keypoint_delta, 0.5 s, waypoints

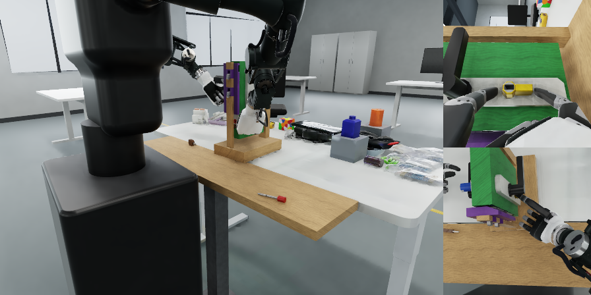R 107 199 986, 0 2 100, 1 100 -2, 45, tips -3 103 205, -4 168 213, -13 120 143, -34 125 145, -52 130 146. L 49 125 1137, 71 0 -71, 35 87 35, 34, tips 11 108 207, 12 162 212, 20 120 144, 41 126 145, 59 131 145. Camera 348, 0 30 95, 100 1 0

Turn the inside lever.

R522508444453502498480512497t500501500i500500500 L513500485500504500496495497t500501500i500500500m500500500
